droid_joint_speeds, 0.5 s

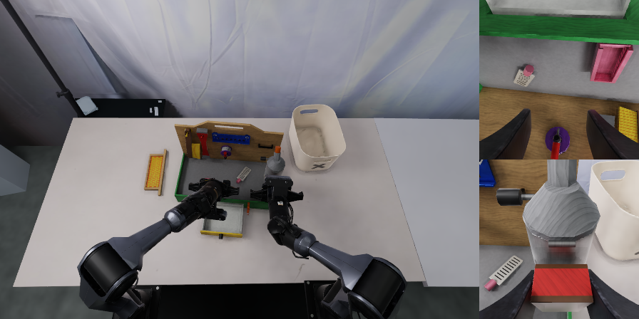R joints 47 89 -41 90 -39 -59, 348 -142 180, 86 -6 -51, -7 -100 0, 40. L joints -42 100 -61 36 24 115, 359 45 144, 62 -20 -76, 17 98 -13, 50. Camera -7 -1 988, 48 -3 -88, -2 -100 2

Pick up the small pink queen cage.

[-0.01, 0.22, -0.28, 0.07, -0.06, -0.08, 1.00, 0.08, 0.06, 0.02, 0.01, 0.09, 0.01, 0.48]
